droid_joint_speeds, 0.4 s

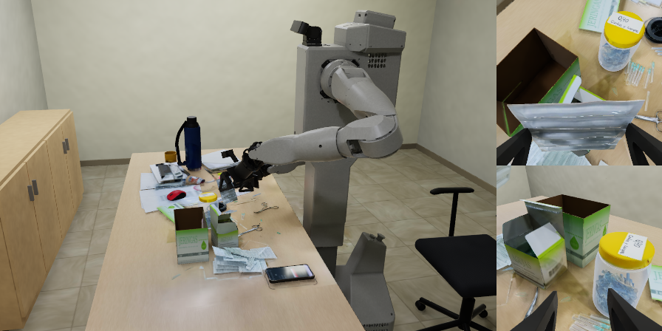R joints 22 -16 25 112 -1 -5 16, 407 34 156, 70 69 -17, 70 -72 0, 42. L joints 1 82 -29 -126 59 32 3, 461 260 263, 49 -44 -75, -72 -69 -7, 79. Camera 574 1788 904, -12 -93 -34, -99 12 0

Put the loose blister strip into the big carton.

[0.00, 0.00, 0.00, 0.00, 0.00, 0.00, 0.00, 0.53, 0.16, -0.54, 0.19, 0.30, 0.95, 0.36, -0.64, 0.17]
